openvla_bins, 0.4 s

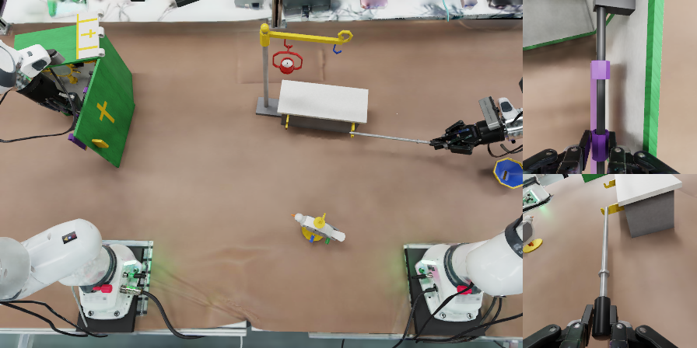R 584 -101 1035, -82 22 53, 16 -80 58, 19. L -550 -183 943, 27 33 90, 96 1 -29, 20. Camera 1051, -2 -32 -95

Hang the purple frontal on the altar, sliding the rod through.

128 128 128 128 128 128 0 126 153 119 128 128 128 0
